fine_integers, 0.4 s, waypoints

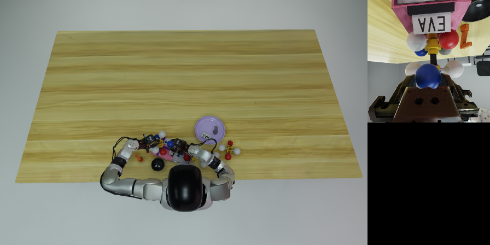R 249 84 169, 35 83 -43, -91 41 4, 39. L 262 161 178, 33 -69 -64, 91 42 3, 22. Camera -25 -7 1230, 36 2 -93, 1 -100 -2
24912,8442,16865,-11168,17794,7586,3940,26180,16062,17819,12751,19581,-5610,2157

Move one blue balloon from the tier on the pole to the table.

31868,1605,8465,-6741,22307,5344,0,26142,16076,17813,12730,19601,-5628,0
